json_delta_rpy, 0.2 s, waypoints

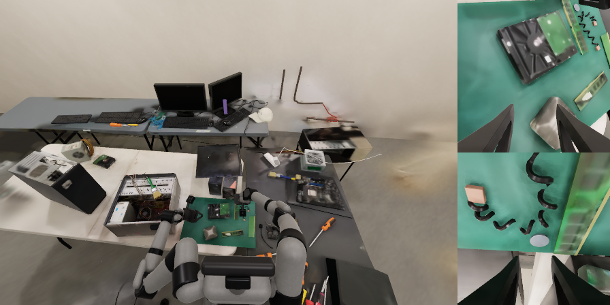R 529 -52 36, 33 -2 -95, 1 100 -2, 31. L 394 218 111, 34 -59 -74, -41 -79 44, 41. Camera -115 14 1223, 68 2 -73, 1 -100 -2

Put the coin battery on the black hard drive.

{"right": {"position": {"x": 0.1, "y": 0.2, "z": 0.1}, "rotation": {"roll": 0.1, "pitch": 0.0, "yaw": 0.0}}, "left": {"grip": 0.44}}
